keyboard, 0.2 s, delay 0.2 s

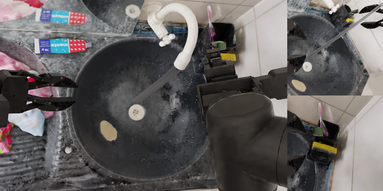R 292 548 154, 32 81 50, 32 40 -86, 45. L -53 622 87, 87 49 8, -15 41 -90, 31. Camera 726, 20 97 13, 98 -20 0

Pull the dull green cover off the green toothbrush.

R> d1 r6 w6 L> d1 s1 e1 l1 x1
